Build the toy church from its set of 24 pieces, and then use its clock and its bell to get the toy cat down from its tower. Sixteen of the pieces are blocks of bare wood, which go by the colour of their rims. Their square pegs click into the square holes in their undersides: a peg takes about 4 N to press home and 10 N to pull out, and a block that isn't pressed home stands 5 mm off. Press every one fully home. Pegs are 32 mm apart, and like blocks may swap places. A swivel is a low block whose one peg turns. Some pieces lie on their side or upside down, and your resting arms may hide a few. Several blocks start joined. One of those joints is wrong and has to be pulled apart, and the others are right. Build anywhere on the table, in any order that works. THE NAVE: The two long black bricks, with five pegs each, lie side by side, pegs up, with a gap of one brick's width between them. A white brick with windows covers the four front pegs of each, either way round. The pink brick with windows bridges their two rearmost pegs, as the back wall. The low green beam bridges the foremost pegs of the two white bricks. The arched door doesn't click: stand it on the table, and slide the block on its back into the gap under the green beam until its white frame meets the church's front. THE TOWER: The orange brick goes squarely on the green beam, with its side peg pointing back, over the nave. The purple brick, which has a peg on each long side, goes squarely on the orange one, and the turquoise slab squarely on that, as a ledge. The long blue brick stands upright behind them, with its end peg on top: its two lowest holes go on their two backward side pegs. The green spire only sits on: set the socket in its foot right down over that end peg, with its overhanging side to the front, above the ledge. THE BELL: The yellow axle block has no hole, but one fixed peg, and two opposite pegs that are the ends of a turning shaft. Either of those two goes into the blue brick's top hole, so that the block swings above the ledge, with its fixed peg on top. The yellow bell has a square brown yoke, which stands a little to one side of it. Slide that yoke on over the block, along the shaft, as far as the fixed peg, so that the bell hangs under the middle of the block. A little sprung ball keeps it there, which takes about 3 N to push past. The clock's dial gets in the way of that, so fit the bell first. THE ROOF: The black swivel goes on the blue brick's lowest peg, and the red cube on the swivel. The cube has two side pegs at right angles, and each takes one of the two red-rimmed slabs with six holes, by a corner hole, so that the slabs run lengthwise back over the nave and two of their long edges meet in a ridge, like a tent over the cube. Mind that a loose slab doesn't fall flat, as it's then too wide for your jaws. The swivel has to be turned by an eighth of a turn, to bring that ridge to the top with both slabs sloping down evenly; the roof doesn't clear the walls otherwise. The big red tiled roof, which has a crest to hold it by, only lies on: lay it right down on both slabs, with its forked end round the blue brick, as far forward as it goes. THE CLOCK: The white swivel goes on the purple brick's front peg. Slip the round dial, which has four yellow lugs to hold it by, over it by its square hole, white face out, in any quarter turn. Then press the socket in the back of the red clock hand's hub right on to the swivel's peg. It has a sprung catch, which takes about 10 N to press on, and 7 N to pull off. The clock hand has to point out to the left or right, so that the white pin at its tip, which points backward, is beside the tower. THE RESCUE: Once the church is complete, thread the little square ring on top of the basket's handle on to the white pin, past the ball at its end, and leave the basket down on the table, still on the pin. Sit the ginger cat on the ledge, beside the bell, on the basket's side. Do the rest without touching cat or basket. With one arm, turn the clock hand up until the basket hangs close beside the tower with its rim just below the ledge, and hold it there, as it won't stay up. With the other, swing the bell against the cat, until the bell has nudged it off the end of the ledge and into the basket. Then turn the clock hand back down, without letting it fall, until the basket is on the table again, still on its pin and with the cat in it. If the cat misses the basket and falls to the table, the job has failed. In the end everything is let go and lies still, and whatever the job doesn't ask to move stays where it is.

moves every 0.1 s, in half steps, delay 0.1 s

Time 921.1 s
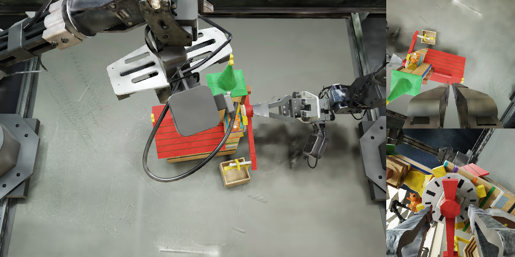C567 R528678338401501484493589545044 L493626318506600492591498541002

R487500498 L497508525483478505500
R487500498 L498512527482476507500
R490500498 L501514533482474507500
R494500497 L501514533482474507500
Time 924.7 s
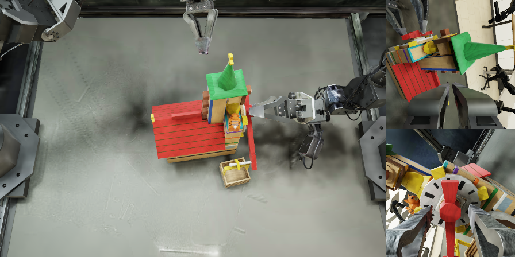C567 R526678337401500484493589545044 L504645351517559421516577561002

L521526510479494501500
L514516509484496501500
L514516509484496501500
L515518507483496500500
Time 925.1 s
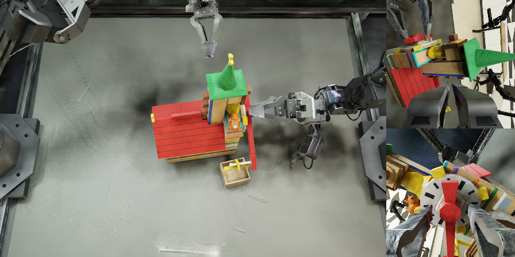C567 R526678337401500484493589545044 L507649351518551416513583554002

L518524510480494500500
L517524512480494503500
L515522513480494503500
L515524513479494501500
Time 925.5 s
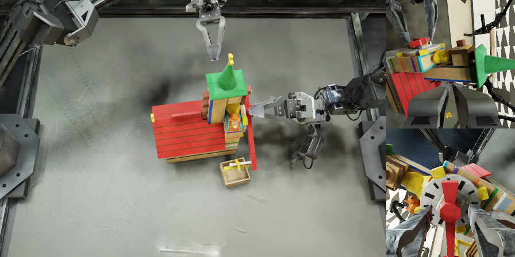C567 R526678337401500484493589545044 L509654353519543412509589546002

L515524513479494501500
L514522511480494500500
L514520509483494500500
L514518506484494498500
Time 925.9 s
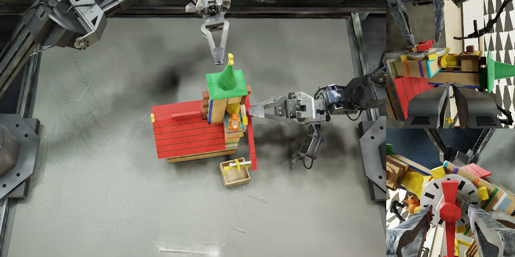C567 R526678337401500484493589545044 L512658354521534408506593536002

L516518502486496500500
L513514502486496500500
L510510496490498498500
L509504492494498497500
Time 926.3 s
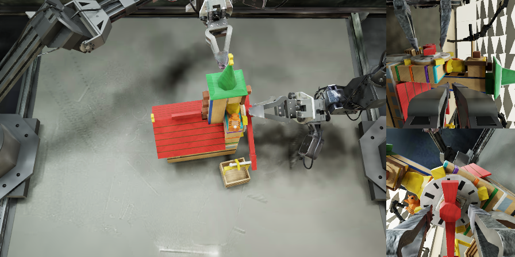C567 R526678337401500484493589545044 L514662354523528407504595530002

L510504487
L509504486
L507498482
L507496479
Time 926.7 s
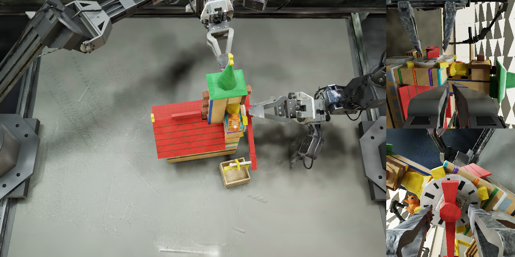C567 R526678337401500484493589545044 L515664353524527407502596528002

L506492480
L504488482
L504486482
L504484482500502494500
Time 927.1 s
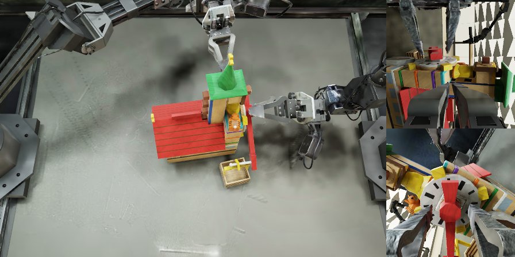C567 R526678337401500484493589545044 L516666352524526407501596528002

L504482479500502494500
L504482482500502494500
L504480482501502493500
L503480480500502492500
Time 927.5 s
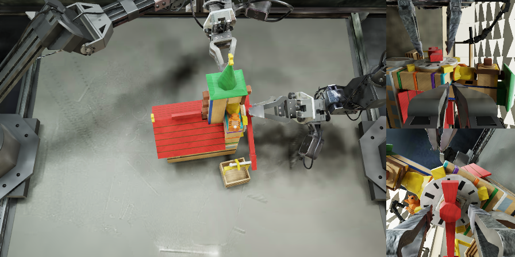C567 R526678337401500484493589545044 L516667350524527407501596528002

L503478480500502492500
L502480479500502494500
L502482482
L502480487500502494500
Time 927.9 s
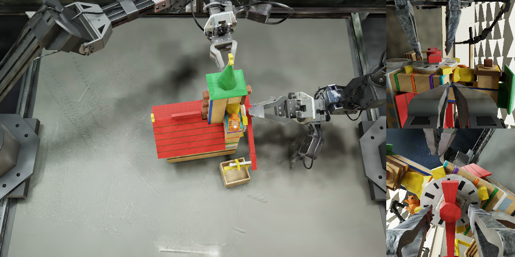C567 R526678337401500484493589545044 L517667348524527407501596528002

L502478490500502492500
L500478492501502493500
L502480490500502494500
L502478490500502494500
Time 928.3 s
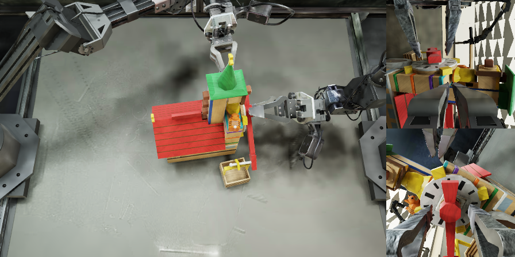C567 R526678337401500484493589545044 L517667348524527407501596528002

L500482492500502494500
L500490494
L500496497
hold
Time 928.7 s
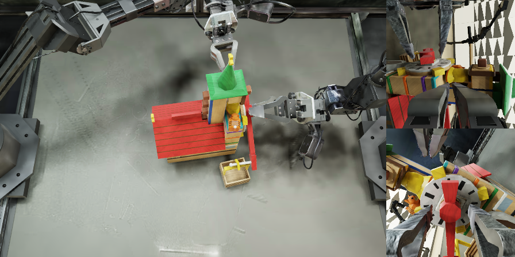C567 R526678337401500484493589545044 L517664347524526407504596528002

hold
hold
R499500501500500500460
R500500500500500500460
R500500500499500501470
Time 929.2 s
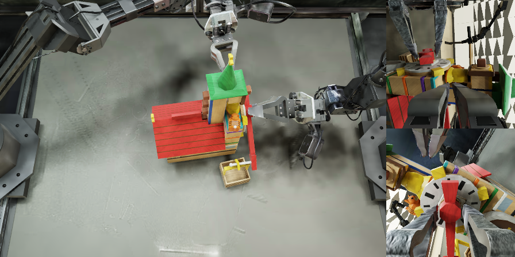C567 R526678337401500484493589545028 L517664347524526406504596528002

R500500500500500500475
R500502500500500500475
R500502500500500500475
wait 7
R499500501496500499490
R499500501490500498490
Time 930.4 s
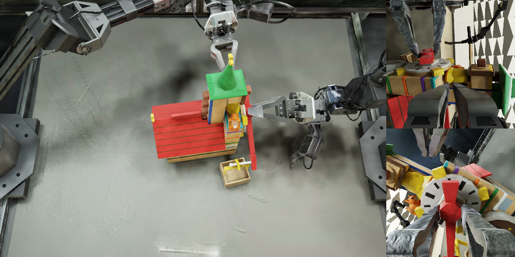C567 R526678337401500484493589544026 L517664347524526406504596528002

R500500500486500497490
R500500500486500497490
R500500500483500497490
R500500500483500497490
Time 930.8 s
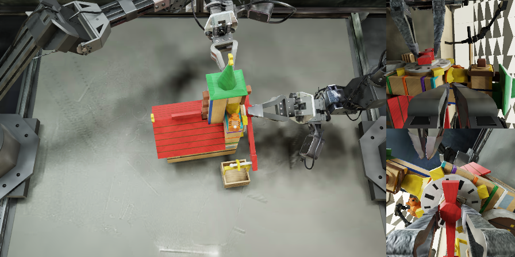C567 R526678337401500484494592538026 L517664347524526406504596528002

R499500501480500497490
R500500500476500495490
R499500501475500494490
R499498501476500495490
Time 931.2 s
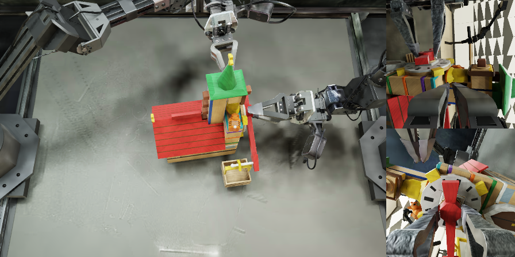C567 R526678337401500484495597525026 L517664347524526406504596528002

R499500501476500495490
R501500501475500494490
R501500501476500495490
R500500500476500495490
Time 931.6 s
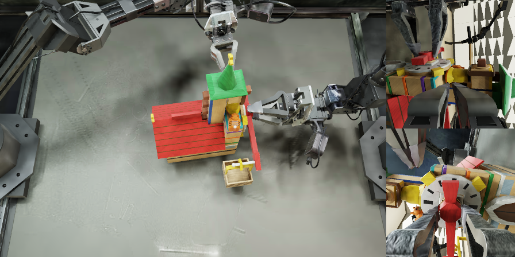C567 R526678337401500484498599510026 L517664347524526406504596528002

R499500501475500497490
R500500503473500495490
R500500500473500495490
R500502500475500494490
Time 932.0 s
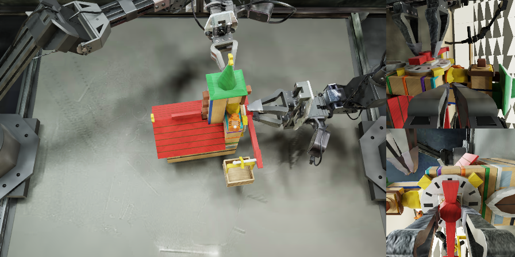C567 R526678337401500484500600495026 L517664347524526406504596528002

R499500501476500495490
R499500501476500495490
R500500503475500494490
R500500503475500494490
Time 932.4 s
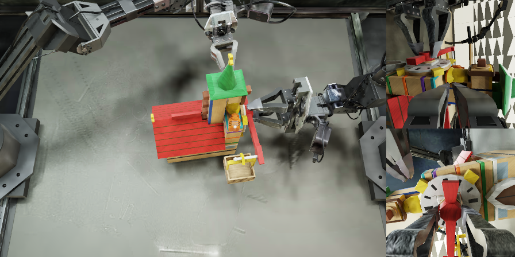C567 R526678337401500484503598480026 L517664347524526406504596528002

R500502500476500495490
R501500501476500495490
R500502500475500494490
R500502500473500495490
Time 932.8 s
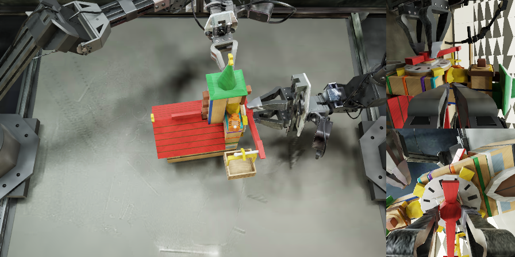C567 R526678337401500484505594465026 L517664347524526406504596528002

R499500501475500494490
R499500501476500495490
R500502503479500496490
R500502503479500496490
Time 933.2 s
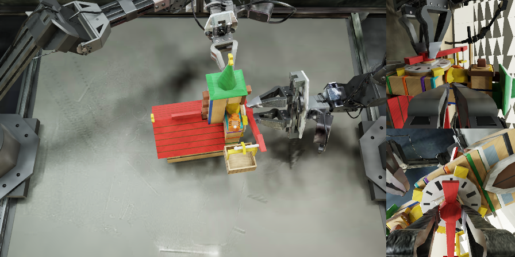C567 R526678337401500484508587452026 L517664347524526406504596528002

R499502501483500497490
R500502500486500497490
R500500503489500497490
R499500501489500497490
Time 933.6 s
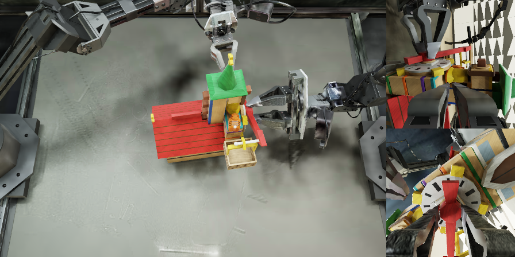C567 R526678337401500484509582444026 L517664347524526406504596528002

R499502501490500498490
R500500503490500498490
R500502503489500497490
R500502503489500497490
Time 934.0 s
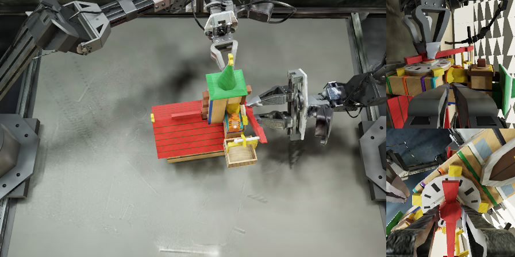C567 R526678337401500484510579439026 L517664347524526406504596528002

R500500500489500497490
R500502500489500497490
R499500501493500499490
hold
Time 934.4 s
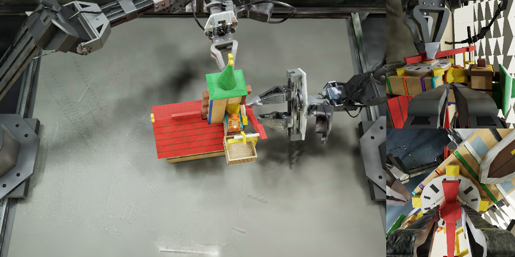C567 R526678337401500484511575434026 L517664347524526406504596528002

hold
hold
hold
hold
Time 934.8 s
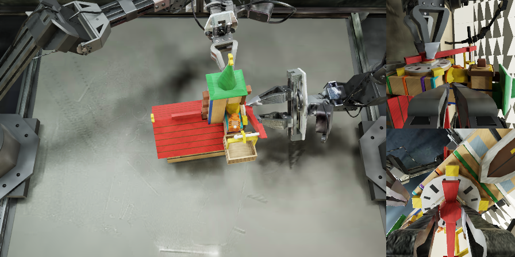C567 R526678337401500483511574434026 L517664347524526406504596528002

hold
hold
R500502500496502499490
hold
R500500500496500499490
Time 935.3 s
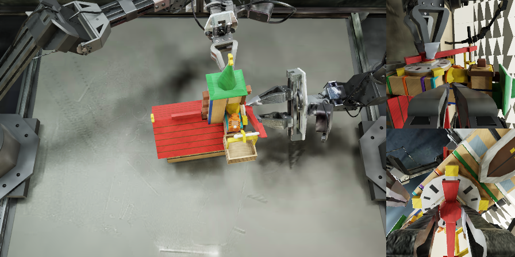C567 R526678337401500483511573433026 L517664347524526406504596528002

hold
R500502500496500499490
R500500500496500499490
R500502503494502497490
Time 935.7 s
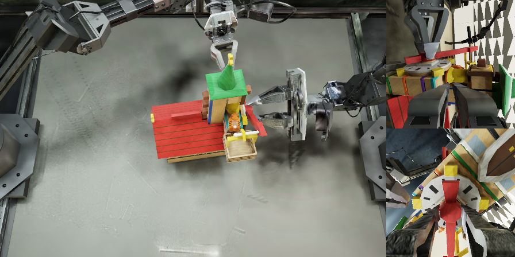C567 R526678337401500484511572431026 L517664347524526406504596528002

hold
hold
hold
hold
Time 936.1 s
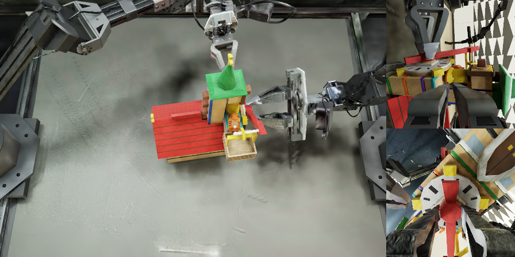C567 R526678337401500484512570430026 L517664347524526406504596528002

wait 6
L501500493
L502500487
L503500480
L503492475
L503490475
L503488477
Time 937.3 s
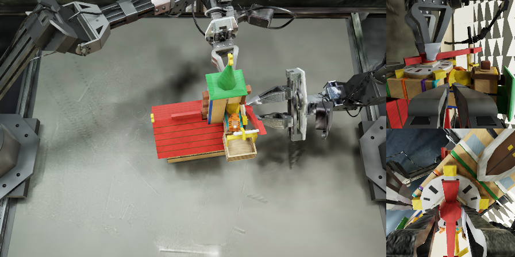C567 R526678337401500484512570430026 L517666344524526406503596527002

L500492483
L500490486
L500490489
L502490487
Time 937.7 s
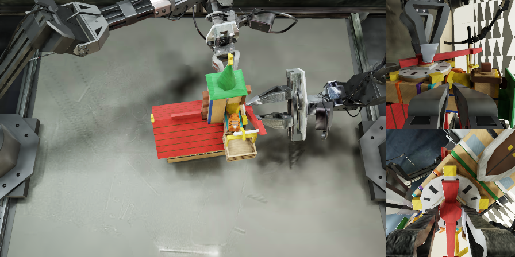C567 R526678337401500484512570430026 L518666342524526406503596527002

L500490486
L502490487
L500490489
L500492489
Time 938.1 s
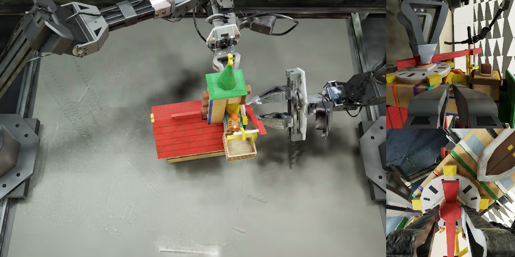C567 R526678337401500484512570430026 L518666340524526406503596527002

L500490486
L502490487
L500490486
L500492486
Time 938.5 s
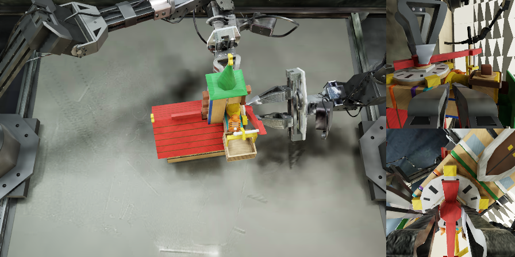C567 R526678337401500484512570430026 L518666339524526406503596527002

L500490486
L500490486
L500490486
L500488486
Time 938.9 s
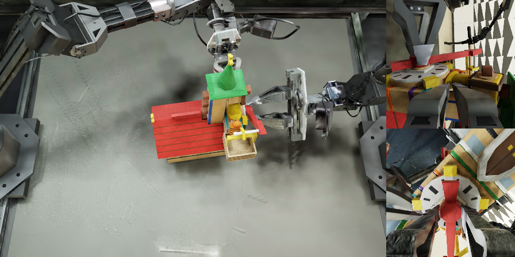C567 R526678337401500484512570430026 L518666338524526406503596527002

L500490489
L500490492
L500492492
L500490494
